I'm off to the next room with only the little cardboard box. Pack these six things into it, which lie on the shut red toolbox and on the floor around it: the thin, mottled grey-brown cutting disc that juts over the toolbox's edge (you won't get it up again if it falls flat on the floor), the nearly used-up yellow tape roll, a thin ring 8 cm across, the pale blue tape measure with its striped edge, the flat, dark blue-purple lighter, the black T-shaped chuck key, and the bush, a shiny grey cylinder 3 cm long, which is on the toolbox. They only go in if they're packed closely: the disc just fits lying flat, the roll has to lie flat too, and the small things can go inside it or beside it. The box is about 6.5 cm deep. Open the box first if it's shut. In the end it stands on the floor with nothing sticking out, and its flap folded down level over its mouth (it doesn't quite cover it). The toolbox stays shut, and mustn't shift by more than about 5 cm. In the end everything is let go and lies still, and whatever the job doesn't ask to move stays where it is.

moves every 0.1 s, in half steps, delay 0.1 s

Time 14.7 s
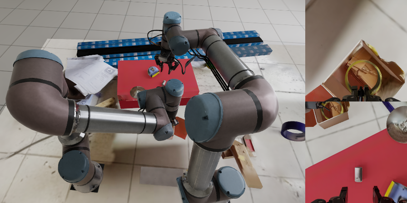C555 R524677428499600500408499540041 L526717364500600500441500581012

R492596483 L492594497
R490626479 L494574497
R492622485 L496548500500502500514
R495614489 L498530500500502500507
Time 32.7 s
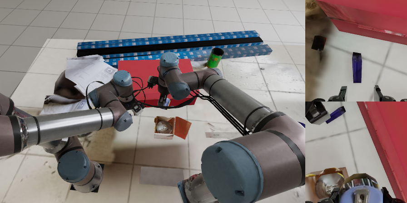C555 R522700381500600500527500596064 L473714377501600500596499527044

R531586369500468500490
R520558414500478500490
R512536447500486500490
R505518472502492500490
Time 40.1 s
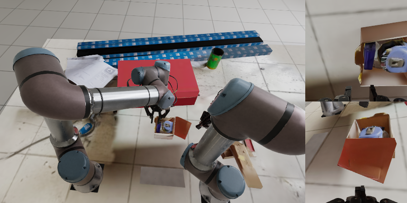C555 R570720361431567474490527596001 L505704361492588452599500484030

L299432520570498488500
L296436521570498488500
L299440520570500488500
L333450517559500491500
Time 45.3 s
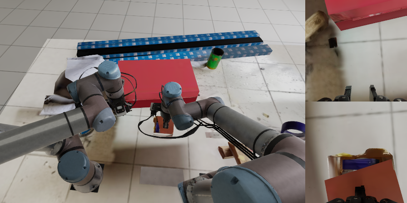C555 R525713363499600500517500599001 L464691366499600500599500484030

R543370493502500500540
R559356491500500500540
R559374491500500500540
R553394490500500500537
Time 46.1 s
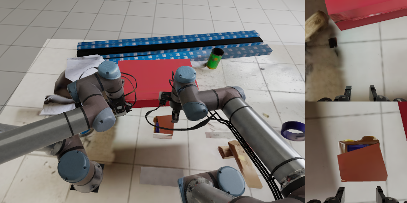C555 R534691361499600500517500599051 L464691366499600500599500484030

R502494500
hold
hold
R498504502
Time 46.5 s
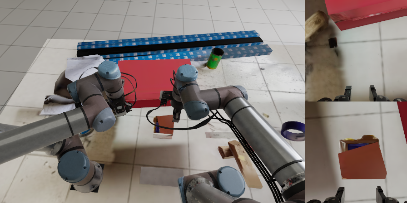C555 R534690361499600500517500599050 L464691366499600500599500484030

R498504502
R498504502
R498504500
hold
hold
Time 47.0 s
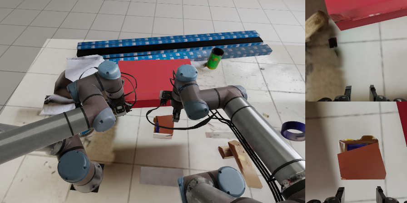C555 R534690362499600500517500599050 L464691366499600500599500484030

hold
hold
hold
hold
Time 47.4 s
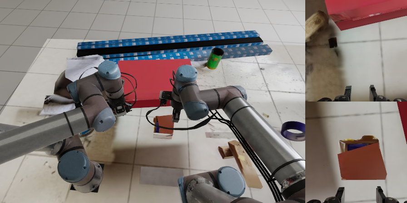C555 R534690361499600500517500599050 L464691366499600500599501484030

hold
hold
hold
hold
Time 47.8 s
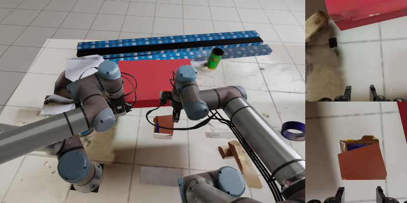C555 R534690361499600500517500599050 L464691366499600500599501484030

hold
hold
hold
hold
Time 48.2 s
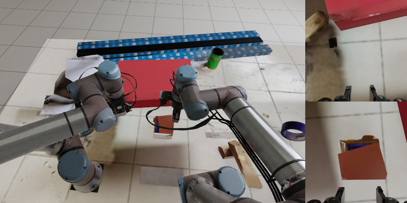C555 R534690361499600500517500599050 L464691366499600500599501484030

hold
hold
hold
hold
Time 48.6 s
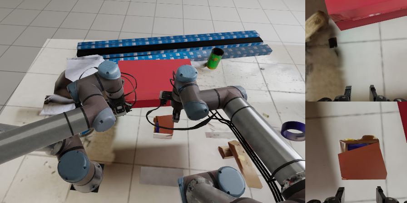C555 R534690361499600500517500599050 L464691366499600500599501484030

done
